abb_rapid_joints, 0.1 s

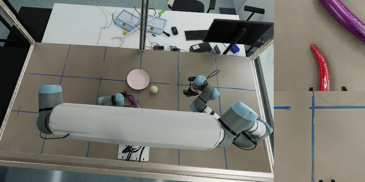R joints 53 -89 124 -94 123 48, 405 -439 209, 0 0 -100, -1 -100 0, 17. L joints -18 -116 -112 -89 -103 -74, 277 136 84, 1 -2 -100, -8 -100 2, 50. Camera -165 -14 1645, 37 2 -93, 7 -100 1
T_ROB_R: MoveAbsJ [52.7,-89.5,124.4,-93.7,123.2,47.8], vmax, fine, tool0;
T_ROB_R: g_MoveTo 16.7;
T_ROB_L: MoveAbsJ [-18.0,-116.1,-111.6,-88.7,-102.5,-74.4], vmax, fine, tool0;
T_ROB_L: g_MoveTo 50.2;

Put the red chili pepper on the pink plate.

T_ROB_R: g_MoveTo 16.8;
T_ROB_L: MoveAbsJ [-17.4,-116.3,-112.0,-86.8,-102.8,-72.4], vmax, fine, tool0;
T_ROB_L: g_MoveTo 49.7;
